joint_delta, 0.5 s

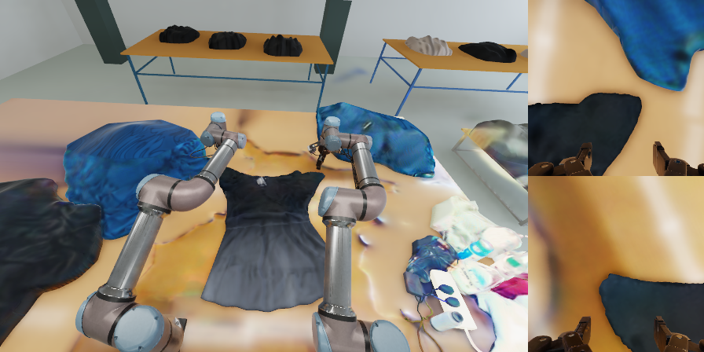R joints 85 -25 24 -89 -90 -69, 887 -312 98, 1 0 -100, -90 43 -1, 68. L joints 76 -26 26 -94 -89 66, 898 283 95, 6 0 -100, 98 18 6, 66. Camera -98 16 982, 70 1 -71, 5 -100 3

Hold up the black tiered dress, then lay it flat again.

R506505580415500506499 L503512566422500502499
